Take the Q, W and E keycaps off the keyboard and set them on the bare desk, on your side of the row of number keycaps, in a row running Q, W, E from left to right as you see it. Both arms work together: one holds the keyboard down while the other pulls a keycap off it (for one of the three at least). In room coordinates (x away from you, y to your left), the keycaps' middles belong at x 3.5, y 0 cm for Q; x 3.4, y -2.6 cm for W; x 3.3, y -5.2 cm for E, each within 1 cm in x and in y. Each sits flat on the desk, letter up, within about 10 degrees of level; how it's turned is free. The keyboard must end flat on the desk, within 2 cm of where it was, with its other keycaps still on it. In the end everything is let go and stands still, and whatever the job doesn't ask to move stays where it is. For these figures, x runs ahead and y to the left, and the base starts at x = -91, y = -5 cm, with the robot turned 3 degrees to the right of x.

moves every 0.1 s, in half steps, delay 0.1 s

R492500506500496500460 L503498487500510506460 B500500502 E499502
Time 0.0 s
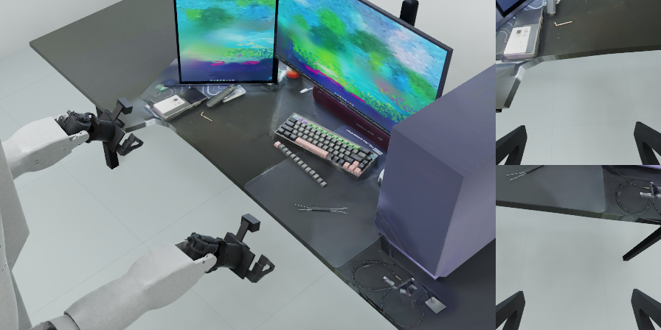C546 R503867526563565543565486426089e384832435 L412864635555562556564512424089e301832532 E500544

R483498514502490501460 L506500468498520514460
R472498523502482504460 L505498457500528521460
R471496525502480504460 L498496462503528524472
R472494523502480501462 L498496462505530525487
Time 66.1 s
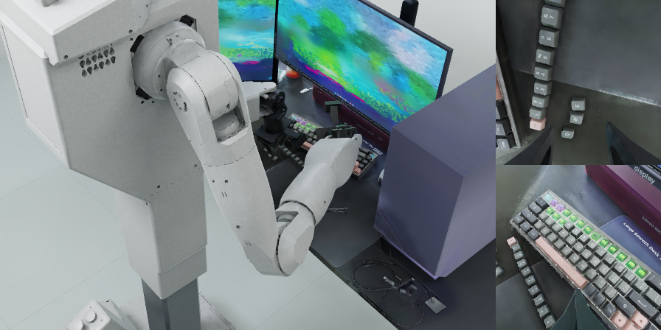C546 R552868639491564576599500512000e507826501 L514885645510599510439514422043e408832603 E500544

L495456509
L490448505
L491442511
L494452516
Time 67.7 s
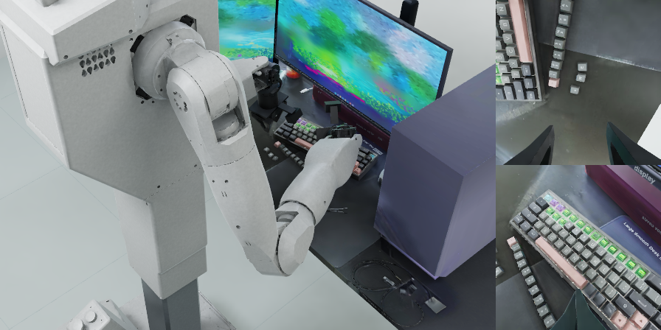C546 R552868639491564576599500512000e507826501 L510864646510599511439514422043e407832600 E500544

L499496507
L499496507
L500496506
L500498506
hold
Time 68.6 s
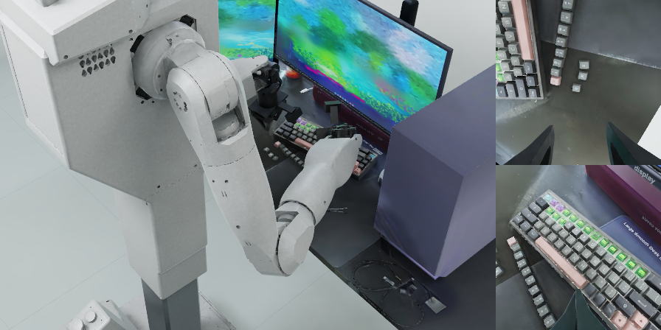C546 R552868639491564576599500512000e507826501 L510864646510599511439515422043e407832600 E500544

hold
hold
hold
hold
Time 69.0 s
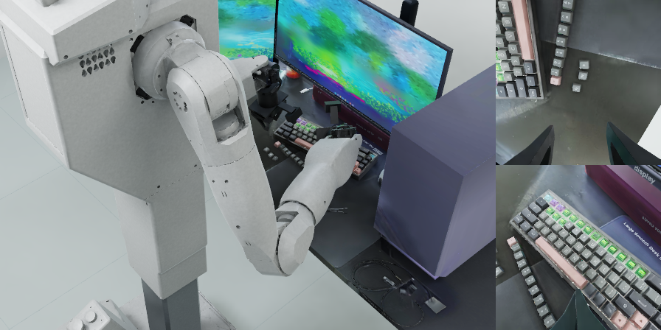C546 R552868639491564576599500512000e507826501 L510864647510599511439515422043e407832600 E500544

hold
hold
hold
hold
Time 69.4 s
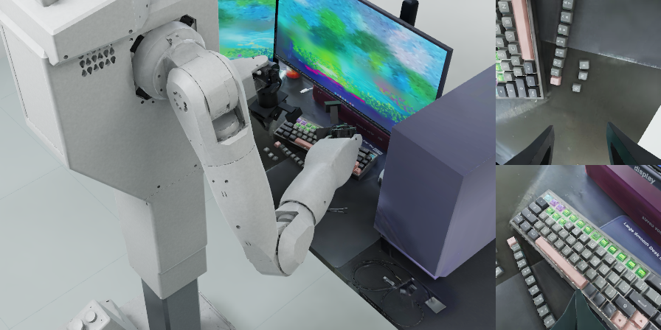C546 R552868639491564576599500512000e507826501 L510864646510599511439515422043e407832600 E500544

done
